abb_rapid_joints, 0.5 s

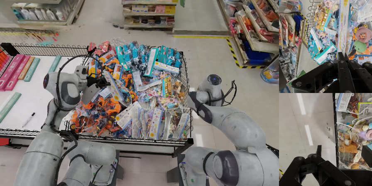R joints -5 -28 4 -158 -4 142 8, 413 -334 376, 20 -9 -98, 13 99 -7, 74. L joints -5 -55 16 -155 -33 122 -9, 377 265 578, 43 -60 -67, -29 61 -74, 1. Camera -129 46 1343, 51 3 -86, 5 -100 -1
T_ROB_R: MoveAbsJ [-5.2,-27.5,3.9,-157.7,-4.5,142.1,7.7], vmax, fine, tool0;
T_ROB_R: g_MoveTo 74.4;
T_ROB_L: MoveAbsJ [-4.6,-54.5,16.4,-154.5,-32.9,122.0,-9.1], vmax, fine, tool0;
T_ROB_L: g_MoveTo 1.5;

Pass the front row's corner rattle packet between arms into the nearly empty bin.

T_ROB_R: MoveAbsJ [-13.8,-13.7,19.3,-157.7,-25.1,148.1,38.5], vmax, fine, tool0;
T_ROB_L: MoveAbsJ [3.0,-54.2,19.3,-153.9,-29.8,126.2,-11.9], vmax, fine, tool0;
T_ROB_L: g_MoveTo 0.0;
